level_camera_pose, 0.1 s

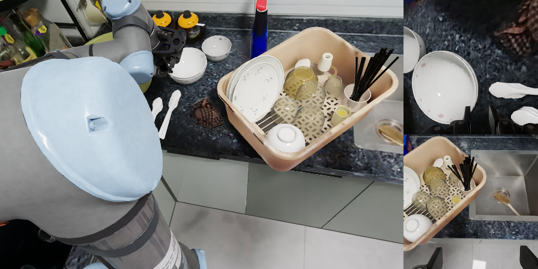R 364 333 245, 9 87 49, 98 0 -18, 88. L -172 601 626, 11 94 34, -28 35 -89, 25. Camera 761, -10 85 52, 99 12 0
R591583311509587549598500482088 L457650407511594534472535411025

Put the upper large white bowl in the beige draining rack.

L458657410510594534472535411024
